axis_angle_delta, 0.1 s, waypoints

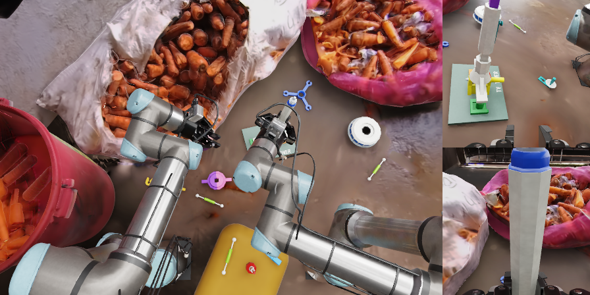R 470 -109 315, 72 -44 -54, -53 -85 -1, 26. L 411 107 242, -20 -70 -69, -96 -1 28, 28. Camera 139 92 1265, 24 0 -97, 0 -100 0

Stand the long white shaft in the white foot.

right position: 0.0 0.0 -0.2; rotation: -0.83 0.46 0.32 0.5; gripper: 0.0
left position: 0.0 0.1 0.0; rotation: -0.24 0.34 -0.91 0.3; gripper: 2.8
